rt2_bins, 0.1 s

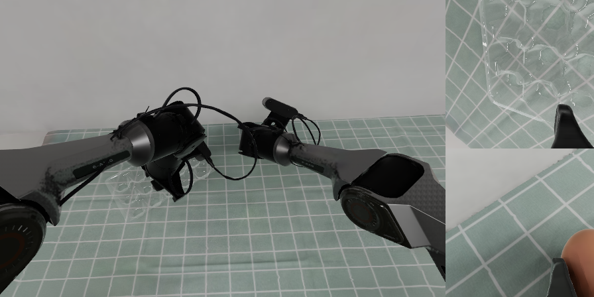R 527 -88 40, 64 -38 -67, -57 -82 -8, 42. L 357 207 106, 24 41 -88, -73 -53 -44, 24. Camera 7 46 581, 67 3 -74, 0 -100 -4

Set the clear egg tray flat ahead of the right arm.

0 124 129 134 130 126 128 160 128 128 128 128 128 128 194
